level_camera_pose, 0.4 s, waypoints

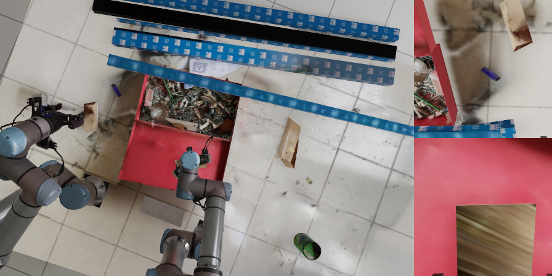R -62 1440 -67, -2 100 -8, 17 -8 -98, 88. L -501 1091 151, 19 88 44, -93 2 36, 88. Camera 1511, 1 100 4, 100 -1 0
R484860233498600492517492402088 L375773288519588544407502536088

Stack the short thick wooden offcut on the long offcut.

R484861233498600492517492402047
